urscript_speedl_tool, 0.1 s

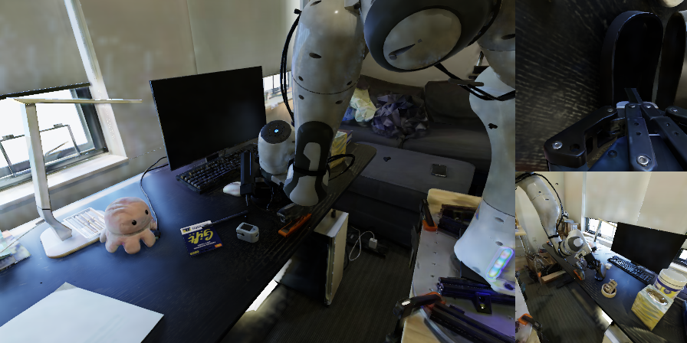R 33 470 795, 0 81 58, -1 -58 81, 0. Camera 506, -2 44 90, 100 5 0

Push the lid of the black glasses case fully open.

speedl(in_tool([-0.003, 0.033, 0.001, 0.07, 0.00, 0.00]), a=5)
rq_move(138)
